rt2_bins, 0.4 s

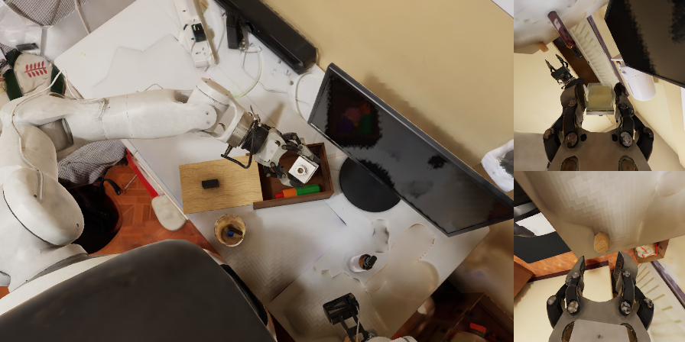R 296 -245 79, -1 0 -100, 97 -25 -1, 55. L 424 115 234, 40 -88 -27, 84 23 49, 48. Camera 200 -2 1041, 17 22 -96, 79 -61 0

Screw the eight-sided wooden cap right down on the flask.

0 129 128 119 127 128 127 136 128 128 128 128 128 128 245
